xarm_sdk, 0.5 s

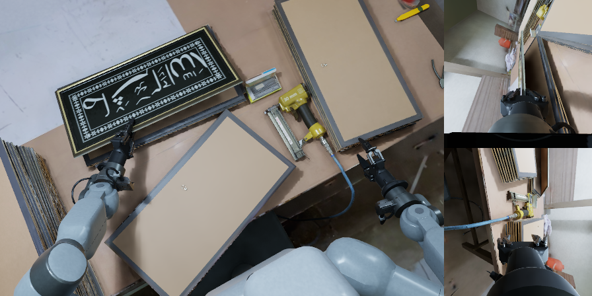R 236 -509 99, 85 -11 -51, 50 -6 86, 80. L 642 95 144, 71 -62 -33, -41 2 -91, 18. Camera 178 29 1363, 21 -11 -97, -47 -88 0
right.set_servo_cartesian([236.5, -508.6, 98.6, 120.4, 0.2, 82.5])
right.set_gripper_position(757)
left.set_servo_cartesian([642.1, 94.5, 144.0, -110.1, -14.2, -126.1])
left.set_gripper_position(167)

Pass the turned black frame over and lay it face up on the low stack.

right.set_servo_cartesian([243.9, -510.0, 83.9, 122.8, 0.3, 82.7])
left.set_servo_cartesian([624.4, 93.9, 125.9, -121.4, -20.2, -122.8])
left.set_gripper_position(850)
